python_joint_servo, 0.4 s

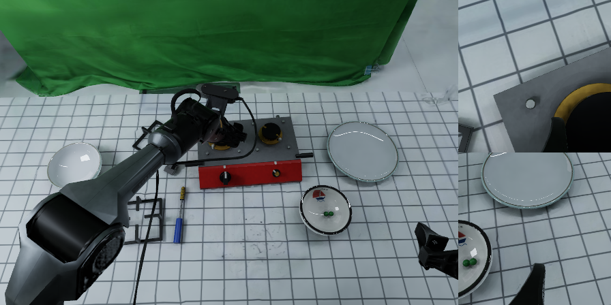R joints -21 38 -26 11 31 -19, 211 -338 189, 74 -12 -66, -16 -99 0, 74. L joints -30 126 -101 10 41 -18, 484 42 71, 45 -16 -88, -31 -95 1, 60. Camera 89 18 676, 49 1 -87, 1 -100 0
right.servo_j([-0.364, 0.658, -0.452, 0.183, 0.540, -0.326])
right.gripper.move(0.074)
left.servo_j([-0.517, 2.199, -1.765, 0.177, 0.713, -0.313])
left.gripper.move(0.060)

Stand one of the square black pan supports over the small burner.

right.gripper.move(0.075)
left.servo_j([-0.521, 2.163, -1.753, 0.176, 0.738, -0.312])
left.gripper.move(0.075)
